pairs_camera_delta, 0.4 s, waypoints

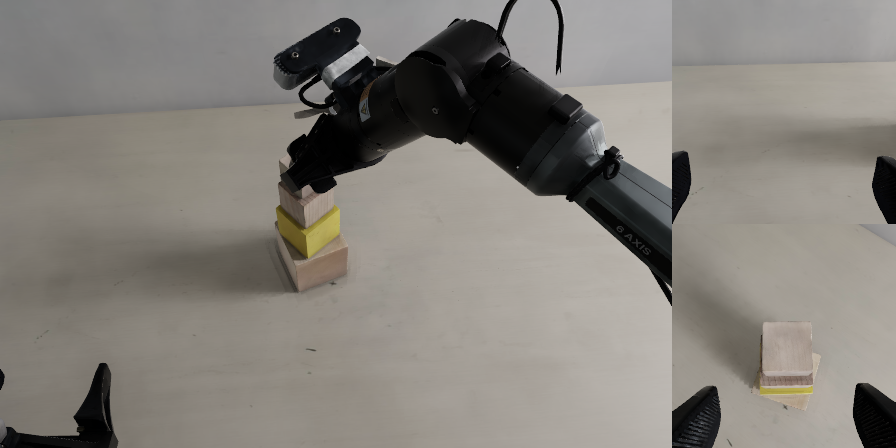R -9 -77 557, -40 11 91, 73 -57 38, 73. L -284 154 525, -4 -66 75, 100 -1 4, 100. Camera 710, 0 -55 -84

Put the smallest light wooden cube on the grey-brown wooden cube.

R: position x=+5 y=-8 z=-24 rotation rx=+1.8 ry=-1.5 rz=+1.0 grip=+1
